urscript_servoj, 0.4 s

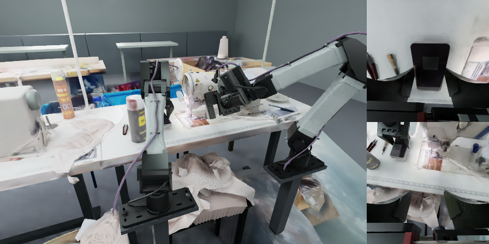R joints 48 68 34 -2 34 21, 275 -69 127, 87 12 -48, 15 -99 1, 86. L joints -16 145 131 -57 -6 -16, 517 108 28, 34 1 -94, 1 -100 -1, 76. Camera -394 322 480, 83 -31 -46, -35 -94 0
servoj([0.8419, 1.1781, 0.5958, -0.0378, 0.6012, 0.3686]) # right
rq_move(3) # right
servoj([-0.2813, 2.5350, 2.2823, -0.9873, -0.1067, -0.2775]) # left
rq_move(31) # left

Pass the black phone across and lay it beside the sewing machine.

servoj([0.8430, 1.1864, 0.5986, -0.0402, 0.6020, 0.3684]) # right
rq_move(0) # right
servoj([-0.2712, 2.5581, 2.2772, -0.9804, -0.0855, -0.2645]) # left
rq_move(150) # left
